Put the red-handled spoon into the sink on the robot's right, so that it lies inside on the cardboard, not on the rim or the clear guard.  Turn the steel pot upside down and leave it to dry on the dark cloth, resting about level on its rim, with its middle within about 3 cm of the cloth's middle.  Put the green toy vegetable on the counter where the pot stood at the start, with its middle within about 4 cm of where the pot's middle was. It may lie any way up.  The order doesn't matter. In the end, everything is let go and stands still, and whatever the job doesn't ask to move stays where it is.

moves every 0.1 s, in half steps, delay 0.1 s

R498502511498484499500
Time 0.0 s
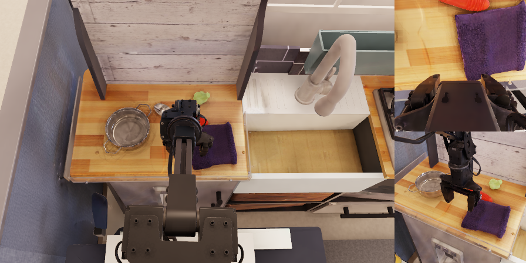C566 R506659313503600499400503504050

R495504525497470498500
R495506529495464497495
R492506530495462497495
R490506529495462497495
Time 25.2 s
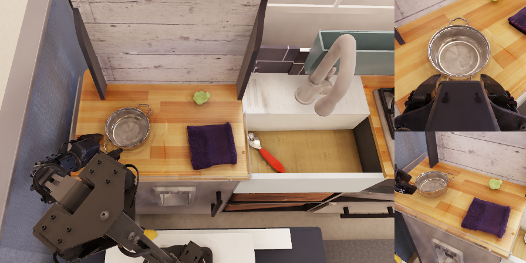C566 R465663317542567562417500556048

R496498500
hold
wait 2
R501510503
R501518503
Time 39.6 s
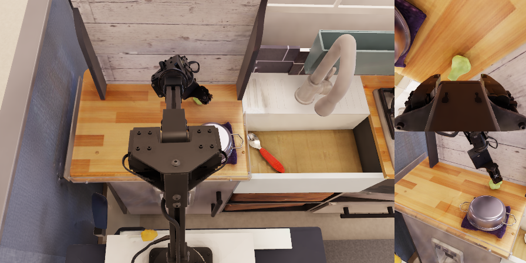C566 R513663351533591524566496425049

R505500503
R503500502
R503498502
R505500503
hold
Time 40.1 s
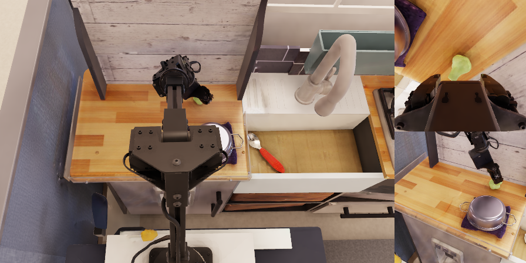C566 R513663352532591524566497425049

hold
hold
hold
R501514503
R502526504
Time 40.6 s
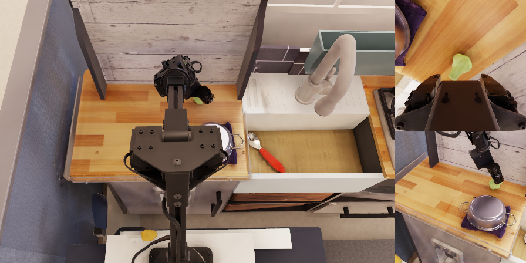C566 R513664352532591525566498425049

R505530503
R506524501
R504514500
R506510501
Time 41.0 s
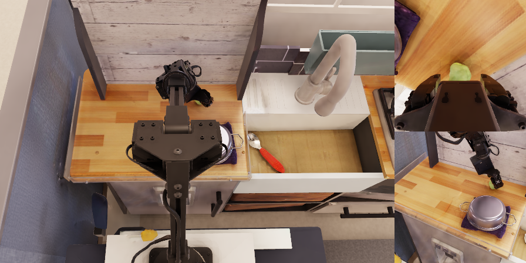C566 R513669353531592524567497426049

R505512503
R505514503
R505514503
R505514503
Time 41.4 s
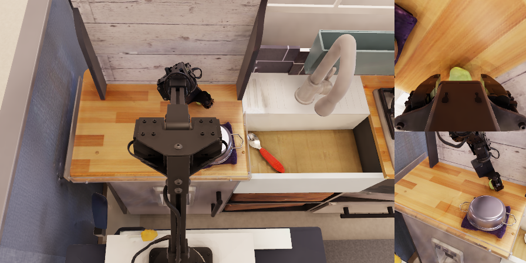C566 R514671353531592524568497426049

R503508502
R503502499500502500460
R502498501503500499460
R502500501503500499464
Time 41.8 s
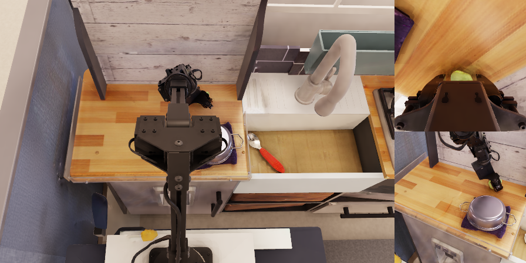C566 R514672354531592525568497426031

R503500499500502500469
R503498499500502500470
R501500498500500500470
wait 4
R487474490
R475446483
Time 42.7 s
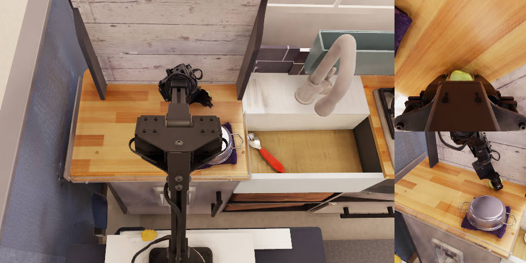C566 R514672353531592525567497426030

R452454475
R431474472501496498490
R419490465498494499490
R446492478498494499490
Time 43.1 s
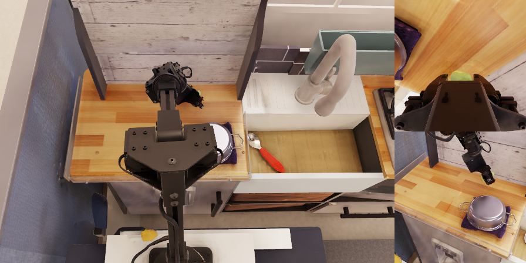C566 R505666348531592525565498424030

R449498480
R439504470
R424508463
R445504475498494499490
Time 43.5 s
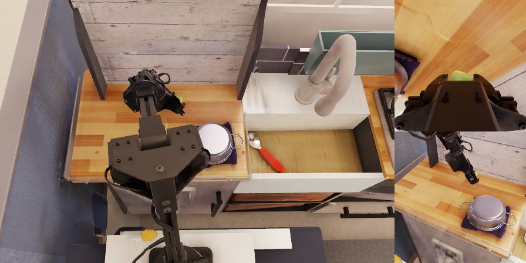C566 R495666344532592525565498424030

R450506474498494499490
R443510463
R434514458
R450508471498494499490
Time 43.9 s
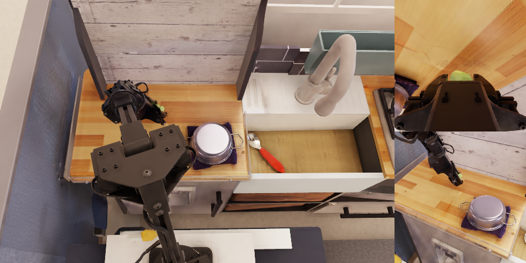C566 R485668338531592525565499424030

R461508475
R467510474
R467510474
R469508478499494497490
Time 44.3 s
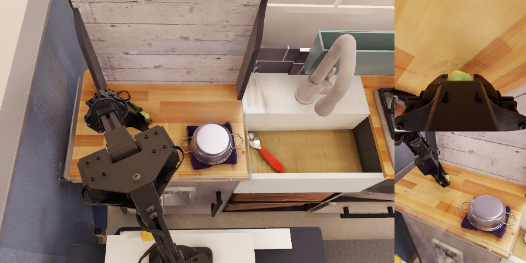C566 R479669335530592526565500424030

R478508483
R483508486
R485510487
R486512485
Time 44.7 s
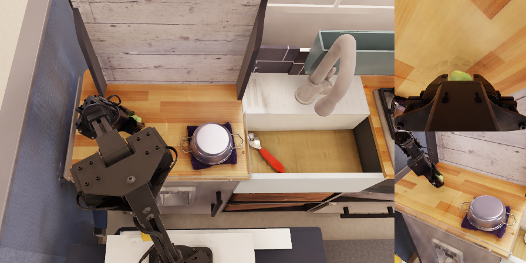C566 R476670333530591527566501425030

R486514485
R485514487
R486510488
R492506491
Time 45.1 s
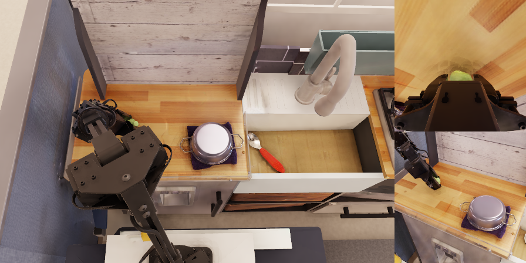C566 R474671332531591526566500425030

R495504493
R496504495
R496504495
R497504494
R496504495
R497502498
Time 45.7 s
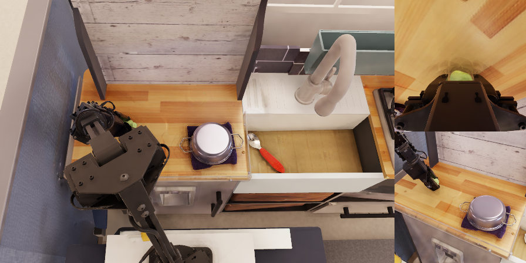C566 R473672331531591526567499425030

hold
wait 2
R500500500500500500521
R501500498500500500521
R500500500500500500517
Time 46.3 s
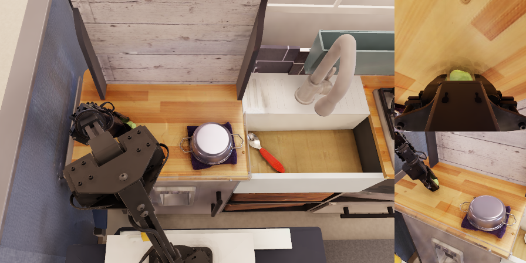C566 R473672331531591526567499425047

hold
hold
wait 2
R496470495
R492440493
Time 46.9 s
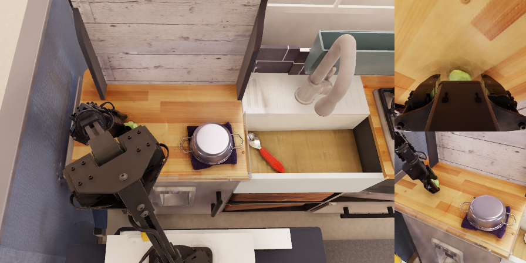C566 R474670330533591525566496425049

R490418485502498504500
R487402479508498507500
R503412467504500505500
R519430455497500501500
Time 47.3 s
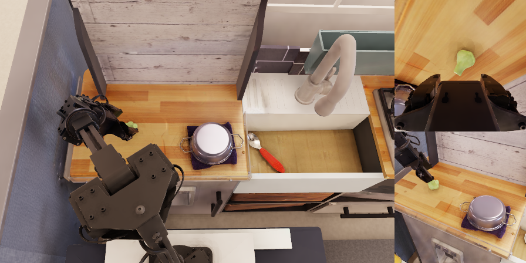C566 R472655326531591527566500425049

R517462471
R505484491
R499496497
hold
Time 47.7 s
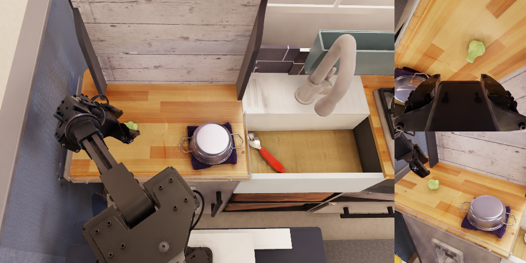C566 R475651322532591526565499424049

hold
hold
hold
hold
hold
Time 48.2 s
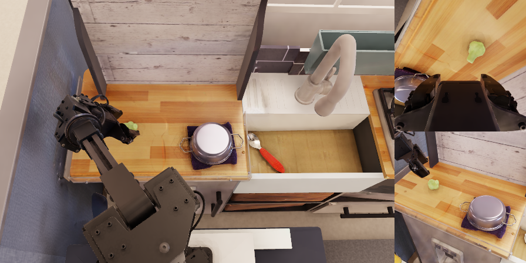C566 R475650322532591526565499424049

hold
hold
hold
hold
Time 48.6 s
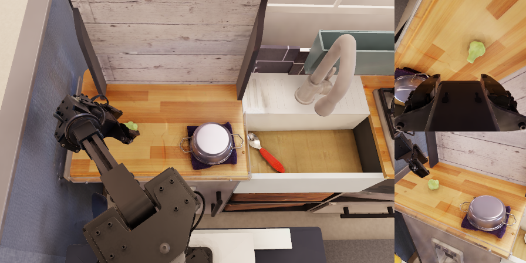C566 R475650322532591526566498424049

hold
hold
hold
hold
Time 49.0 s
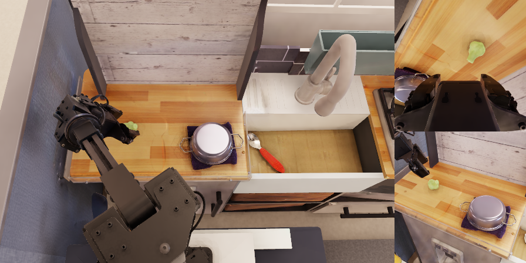C566 R475650322532591526566498424049

hold
hold
hold
hold
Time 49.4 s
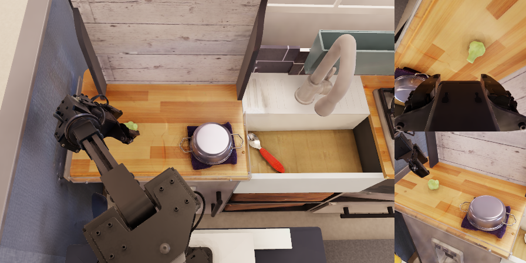C566 R475650322532591526566499424049

done
